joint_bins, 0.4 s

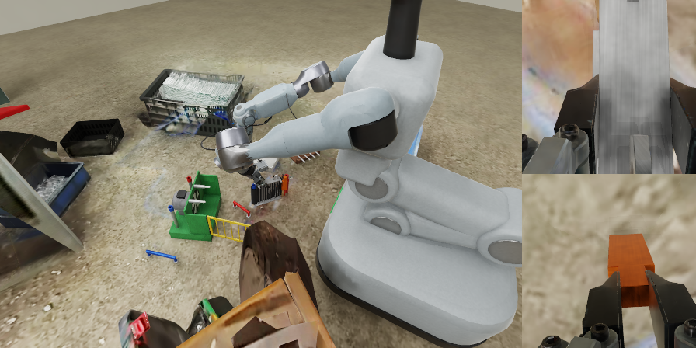R joints -8 74 -52 48 146 -19 63, 541 -120 100, 0 0 -100, -56 -83 0, 14. L joints -2 -74 88 -55 -28 -17 50, 373 -28 108, -36 -44 -82, -77 64 0, 29. Camera -36 773 1090, 34 -62 -71, -88 -48 0

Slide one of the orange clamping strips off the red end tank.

127 131 127 121 127 126 124 0 128 128 128 128 128 128 128 0
